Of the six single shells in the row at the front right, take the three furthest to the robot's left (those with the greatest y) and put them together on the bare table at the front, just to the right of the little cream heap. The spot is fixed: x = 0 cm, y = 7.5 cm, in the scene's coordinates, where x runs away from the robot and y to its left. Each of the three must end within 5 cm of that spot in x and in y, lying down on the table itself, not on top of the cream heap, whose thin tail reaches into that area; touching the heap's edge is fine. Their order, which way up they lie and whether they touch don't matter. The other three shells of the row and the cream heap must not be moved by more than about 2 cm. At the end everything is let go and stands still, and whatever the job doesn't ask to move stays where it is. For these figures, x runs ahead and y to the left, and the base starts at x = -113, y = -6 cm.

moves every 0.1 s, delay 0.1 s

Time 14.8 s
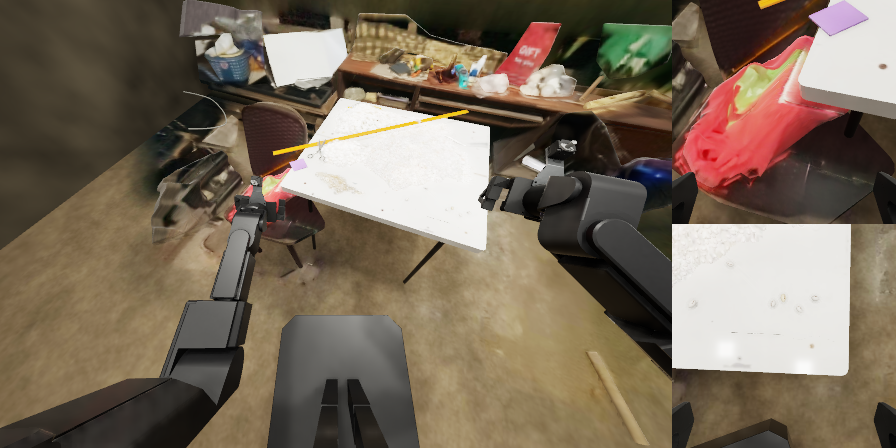C559 R599585318518582555595499469099e635564238 L440625348490554584599516501099e435602231

B520497507
B520497507
B520497507
B520497508
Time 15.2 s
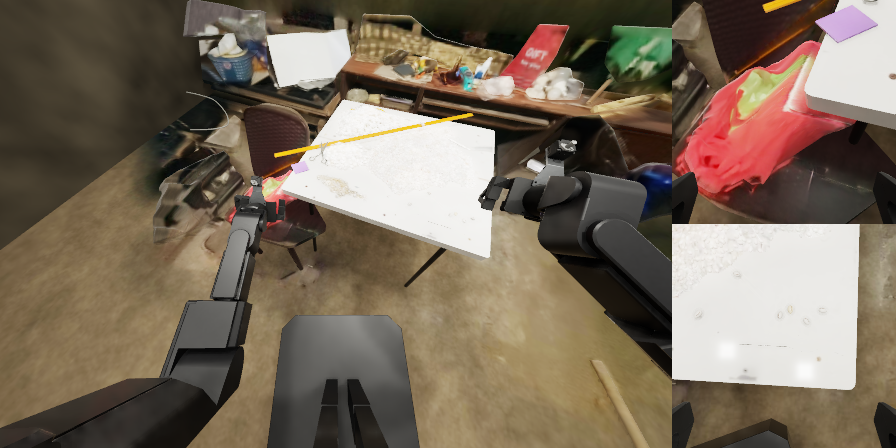C560 R596587317519582554595499467099e631566236 L438627351492554584599516500099e431603233

B520497508
B520497508
B520497507
B520497507
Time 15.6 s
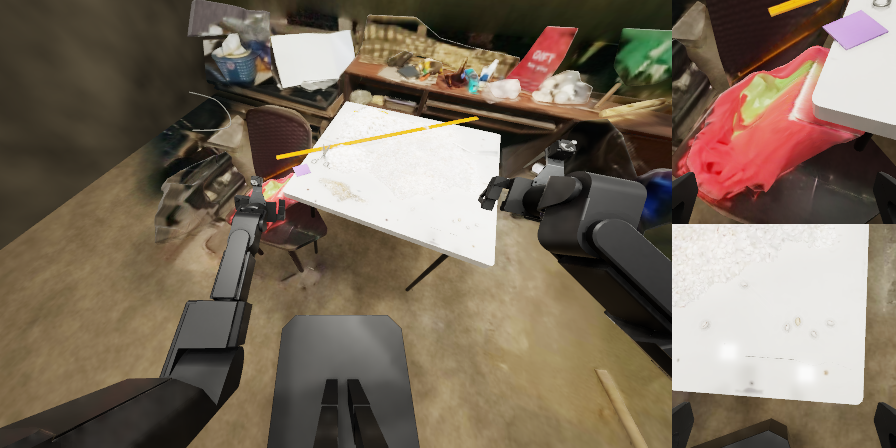C560 R597588316520582554594499467099e631567235 L440629350492554584599516499099e432605233

B520497507
B520497507
B520497507
B515497505
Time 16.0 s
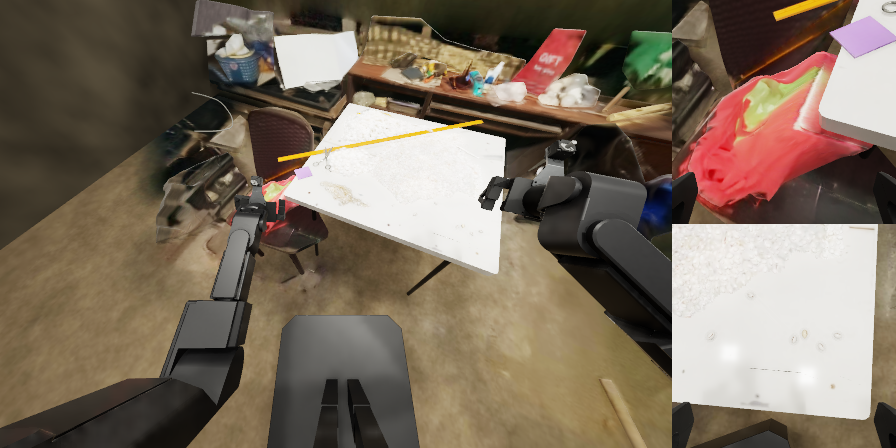C560 R598589316520582554594499467099e632568234 L441630351492554584599516499099e433606233

B511498503
B506499502
hold
hold
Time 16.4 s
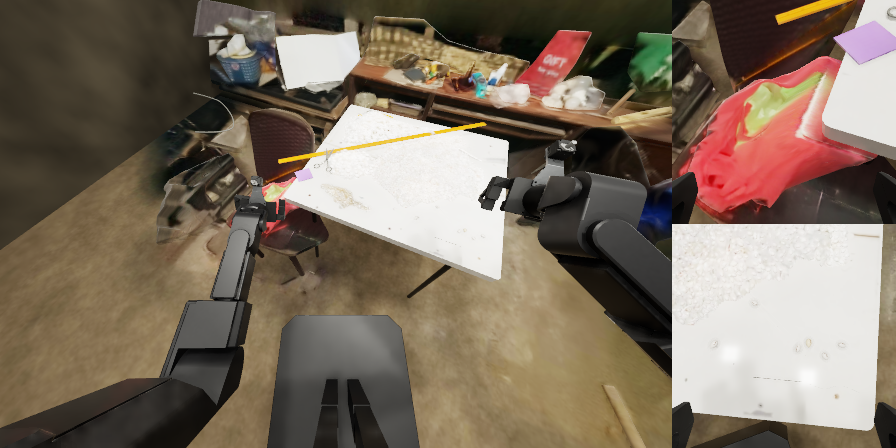C560 R597590314520582554594499467099e631569233 L440630348492554584599516499099e432606231

hold
hold
R497504503497501501460
R495509506494502502460
R491515515494503503460e497497527
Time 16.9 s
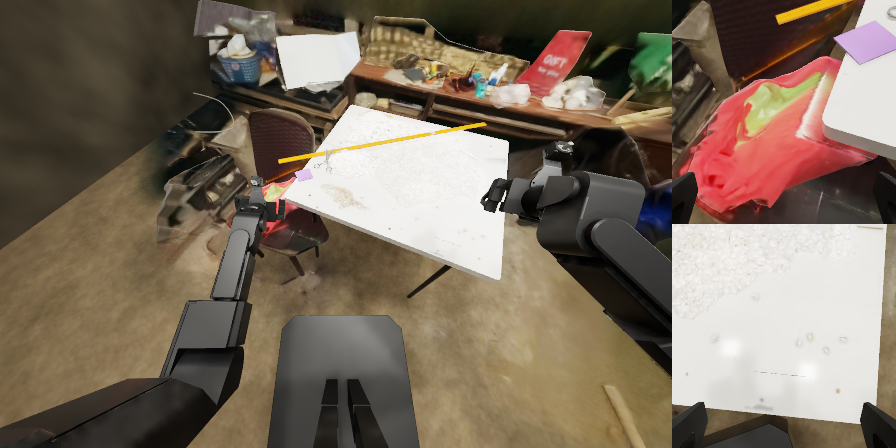C560 R596591314518585550594499467063e631568236 L440630348492554584599516499099e432606231

R486523519493503504478e493498533
R481532523489502504493
R478538527489503505500
R471547532488504506500
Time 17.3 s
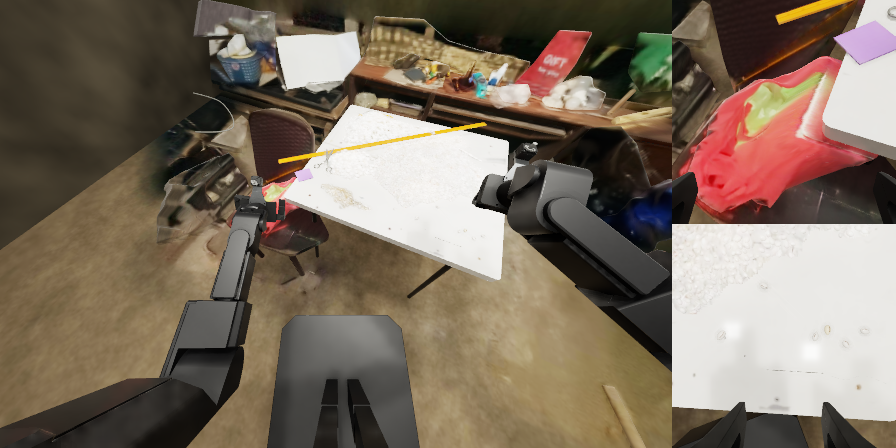C560 R590601323515590540593501463041e626570249 L440630348492554584599516499099e432606231

R471551533487504506500e469511545
R472553534486504505500e468506546
R480550533487504501500
R481551526488505504500
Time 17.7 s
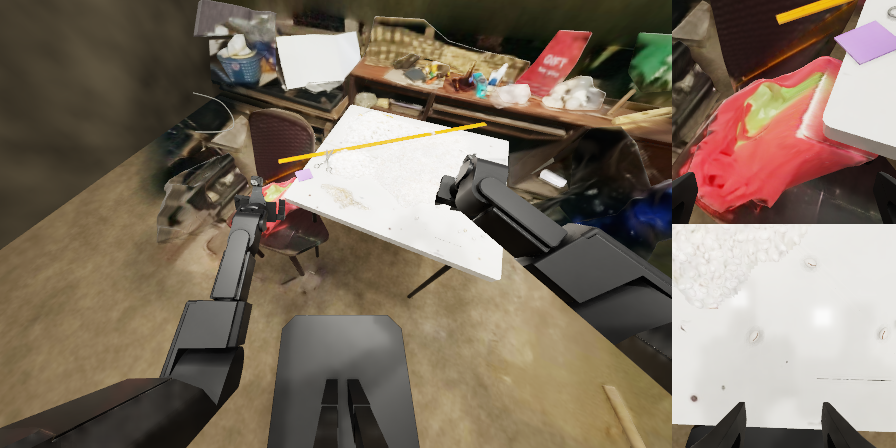C560 R579618334509596525591502459041e615575262 L440630348492554584599516499099e432606231

R483551516487505505500
R494540509488505504500e481498522
R500529508490505503500e489492521
R506516507493503500500
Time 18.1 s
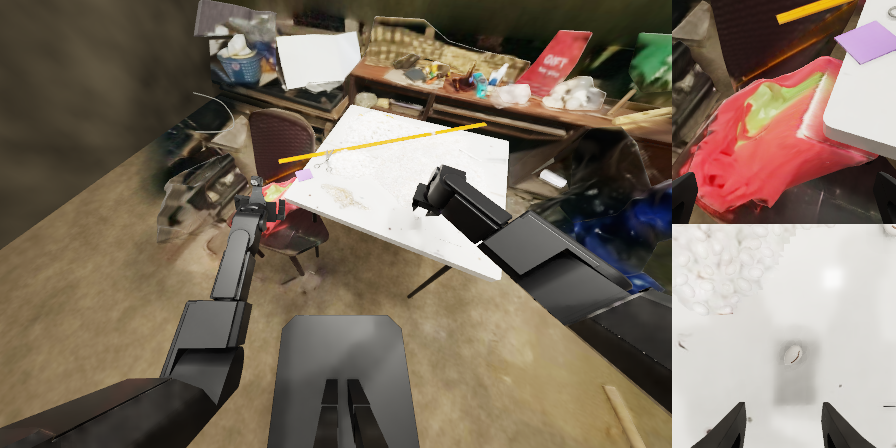C560 R572637339501600508589502455041e604579271 L440630348492554584599516499099e432606231

R503514503493503502500
R496509500495501502500
R496501503e497496507
R497498504e499495506
